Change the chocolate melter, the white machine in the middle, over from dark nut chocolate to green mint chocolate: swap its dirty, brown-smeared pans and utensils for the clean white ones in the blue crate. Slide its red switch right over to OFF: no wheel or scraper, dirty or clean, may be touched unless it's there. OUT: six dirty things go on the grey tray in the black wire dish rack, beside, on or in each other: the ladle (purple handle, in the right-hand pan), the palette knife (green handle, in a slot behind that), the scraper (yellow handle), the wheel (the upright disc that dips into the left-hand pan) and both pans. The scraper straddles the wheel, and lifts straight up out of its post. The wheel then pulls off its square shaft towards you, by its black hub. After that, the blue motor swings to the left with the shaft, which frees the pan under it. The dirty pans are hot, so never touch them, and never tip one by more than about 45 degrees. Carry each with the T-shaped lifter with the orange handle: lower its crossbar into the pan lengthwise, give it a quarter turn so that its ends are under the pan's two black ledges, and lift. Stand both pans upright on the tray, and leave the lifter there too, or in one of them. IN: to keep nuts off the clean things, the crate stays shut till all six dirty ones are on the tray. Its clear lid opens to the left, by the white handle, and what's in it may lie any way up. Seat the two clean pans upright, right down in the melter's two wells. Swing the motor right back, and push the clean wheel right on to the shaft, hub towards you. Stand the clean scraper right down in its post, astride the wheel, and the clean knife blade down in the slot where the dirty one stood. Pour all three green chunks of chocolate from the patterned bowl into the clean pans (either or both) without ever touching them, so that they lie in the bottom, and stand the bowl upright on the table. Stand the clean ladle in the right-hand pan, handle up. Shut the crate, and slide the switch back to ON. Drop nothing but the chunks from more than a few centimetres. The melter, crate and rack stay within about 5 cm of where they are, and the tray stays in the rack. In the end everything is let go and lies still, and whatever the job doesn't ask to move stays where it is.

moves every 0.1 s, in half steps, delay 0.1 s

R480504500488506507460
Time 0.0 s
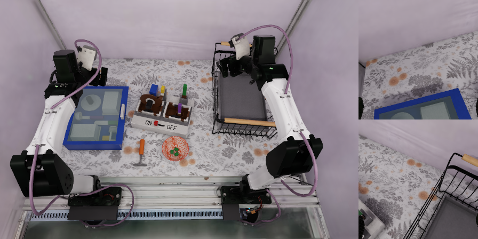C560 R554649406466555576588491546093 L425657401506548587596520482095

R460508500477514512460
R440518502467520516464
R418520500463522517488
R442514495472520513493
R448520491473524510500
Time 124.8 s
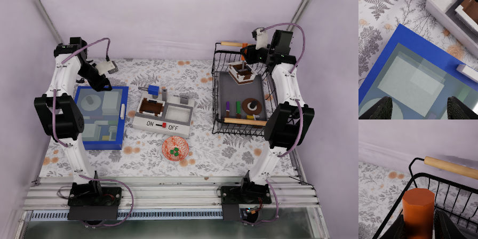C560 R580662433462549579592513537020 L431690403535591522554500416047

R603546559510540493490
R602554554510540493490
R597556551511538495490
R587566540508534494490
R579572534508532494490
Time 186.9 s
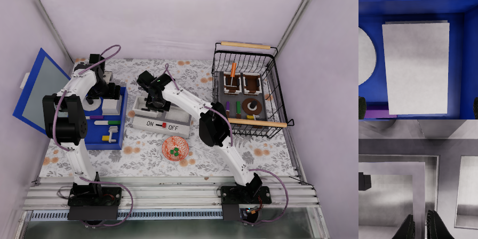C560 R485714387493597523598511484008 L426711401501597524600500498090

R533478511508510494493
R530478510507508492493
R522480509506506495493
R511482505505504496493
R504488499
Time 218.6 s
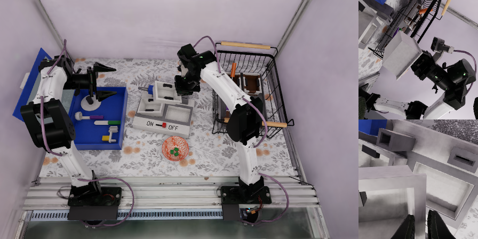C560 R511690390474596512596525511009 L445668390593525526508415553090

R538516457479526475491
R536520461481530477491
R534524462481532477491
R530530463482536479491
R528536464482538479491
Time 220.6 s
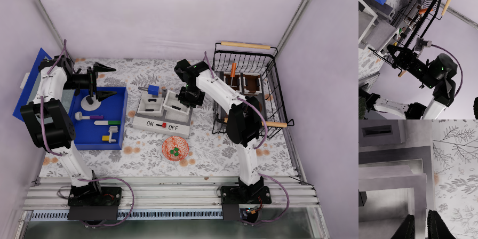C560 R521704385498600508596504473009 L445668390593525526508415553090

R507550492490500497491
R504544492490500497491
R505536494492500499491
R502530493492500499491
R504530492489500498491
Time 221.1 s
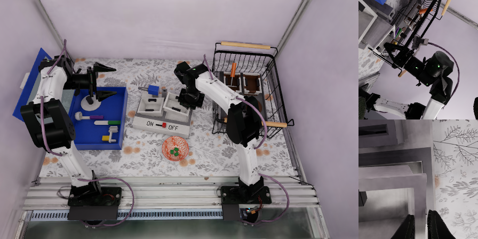C560 R521707385498600508596504473009 L445668390593525526508415553090

R503528490489500498491
R505526489489500498491
R505526489489500498491
R503526490489498498491
R502524489490498497491
R500522490492498499491
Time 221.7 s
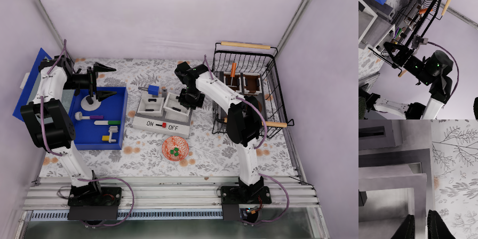C560 R522708385498600507596503472009 L445668390593525526508415553090

R500518490493498498491
R501510494
hold
hold
hold
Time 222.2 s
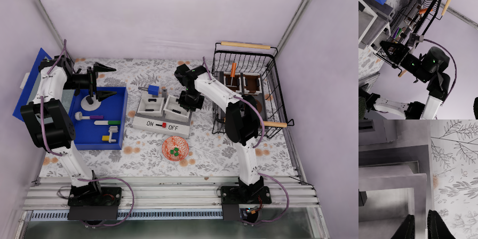C560 R522711384499600504596502473009 L445668390593525526508415553090

R500496500
R498496501
hold
R501496502
R501496502
R500496503
R498496501
R499498498494496502491
R498502497488492501491
R498502497490494503491
R496502498492494503491
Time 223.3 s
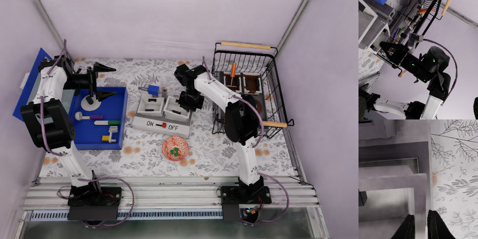C560 R521711384499600501597501475009 L445669390593525526508415553090

R498500497
R496496498
R496496501
R496496501
R495496504
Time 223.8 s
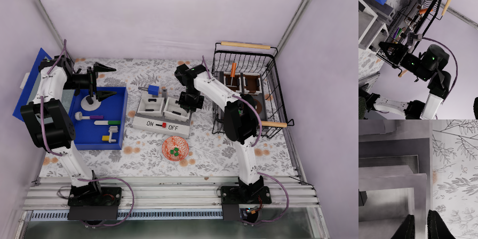C560 R521711383499600498597501477009 L445669390593525526508415553090

R497498502
hold
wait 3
R500506500499502498491
R501510502
R501516502498502497491
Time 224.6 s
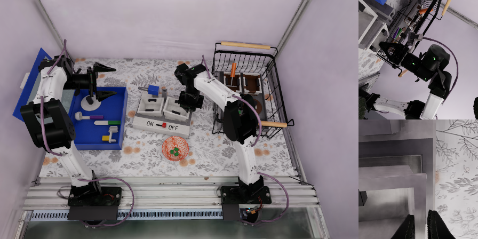C560 R521711383498600498597501477009 L445669390593525526508415553090

R501516502
R501516502498502497491
R501516502
R500526503
R498528504503502500491
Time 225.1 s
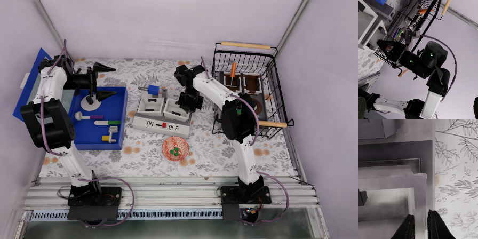C560 R521714383500600496597499477009 L445669390593525526508415553090

R496528505505502504491
R500524503
R501528502
R501532502
R503536500506500498491
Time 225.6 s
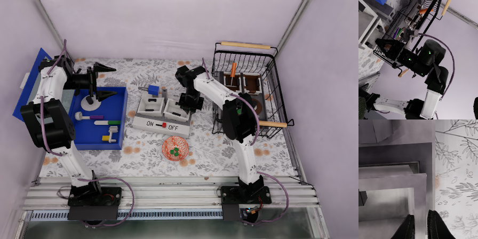C560 R522715383497600496597502476009 L445669390593525526508415553090

R503540498506500498492
R503540498
R502538499
R502536499
R502534499
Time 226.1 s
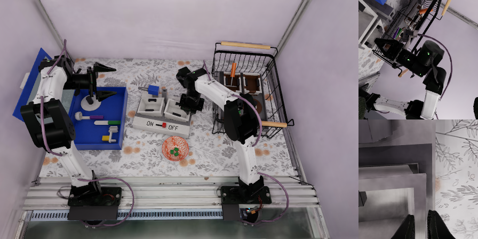C560 R522716383496600498597503476009 L445669390593525526508415553090

R502534499
R502534499
R502534499
R502534499
R502534499
R502534499
R502534499
R502534499
R502534499
R502534499
R502518499
R502502499
R502486499500500497492
R502470499
R498456501500500500492
R500448500
R502464496
R504482492
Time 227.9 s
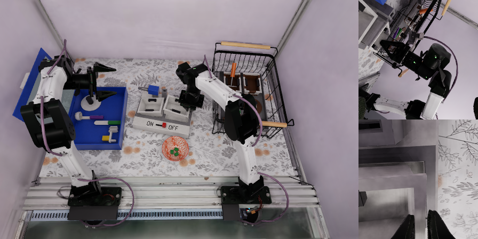C560 R521709385495600500597505476009 L445669390593525526508415553090

R505496489
R504500492
hold
hold
hold
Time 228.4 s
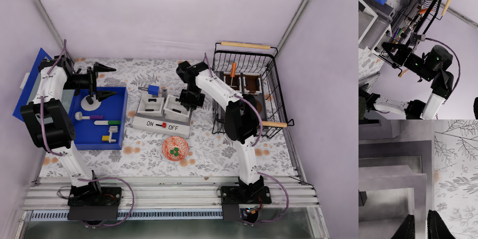C560 R521709384496600498597503476009 L445669390593525526508415553090

hold
R499506498
R499512498499500498492
R496518498496500498492
R495524496
R496522498
R496512498
R496510498499498498492
R494516499
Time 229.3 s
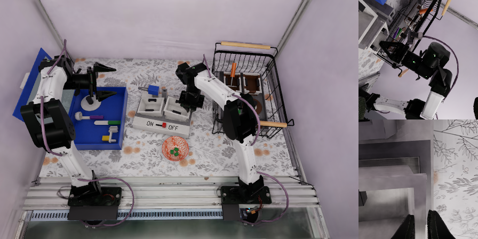C560 R522711383497600496597502476009 L445669390593525526508415553090

R494520499496498498492
R494522499
R491526502503500500492
R490524503507500502492
R490526503507500502492
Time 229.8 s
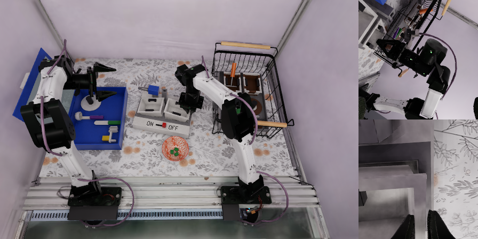C560 R522715383499600494597500476009 L445669390593525526508415553090

R490520500507500502491
R492524499507500502491
R493530498506500501492
R492534496506500501492
R494538495
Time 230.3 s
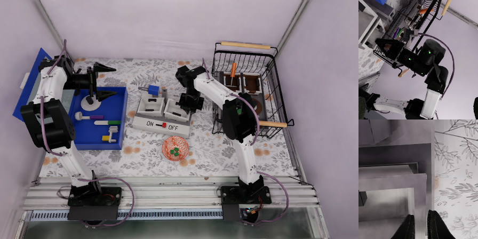C560 R522716383497600496597502476009 L445669390593525526508415553090

R494538495
R494538495
R494536495
R494536495
R494536495
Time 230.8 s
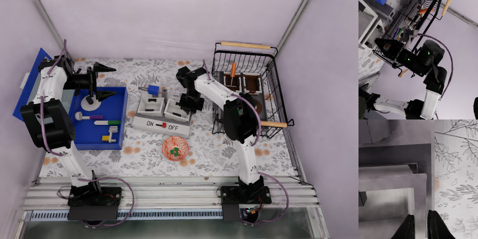C560 R522716383497600497597503476009 L445669390593525526508415553090

R494534495
R494534495
R494534495
R494534495
R494534495
R494534495
R494534495
R492534496
R494534495
R498518497
R500500497
R502486499
R503470498
R502454503500502500492
R502446503
R504462499
R505482494
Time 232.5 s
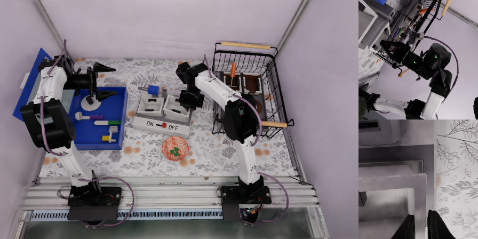C560 R521708385495600500597505476009 L445669390593525526508415553090

R507500490
R507502492
R503502498
hold
hold
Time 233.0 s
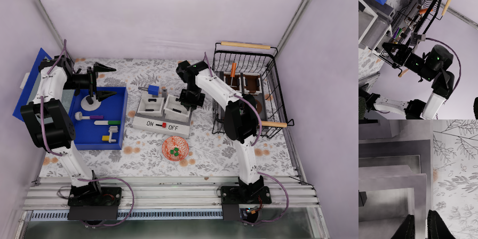C560 R522709384497600497597502476009 L445669390593525526508415553090

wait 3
R497506500
R497512500499500498491
R496518498
R497522500496500498491
R496524501
R496524501496500498491
R494522502
R494520502499498498491
